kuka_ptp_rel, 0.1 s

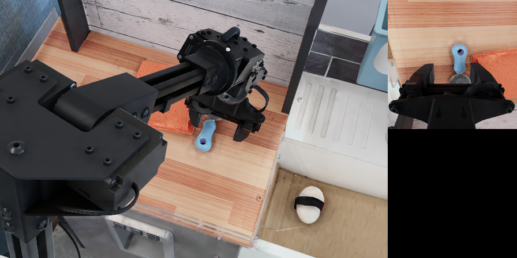R joints -14 17 20 11 52 -21, 318 -58 45, 3 11 -99, 0 99 11, 48. Camera 16 -131 608, 44 16 -88, 34 -94 0

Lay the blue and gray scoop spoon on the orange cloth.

PTP_REL {A1 0.04, A2 0.48, A3 0.85, A4 0.19, A5 -1.15, A6 -0.26}
GRIP(49.2)
